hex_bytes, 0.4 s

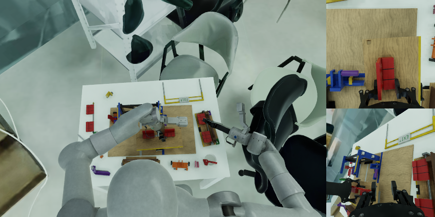R 213 1118 419, -71 42 57, 62 76 21, 29. L -1 1185 375, 26 97 -1, 7 -3 -100, 30. Camera 1278, 0 92 40, 100 1 0

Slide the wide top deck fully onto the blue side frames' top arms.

80080080080080080092B7427643AD8027DE7FAFFF
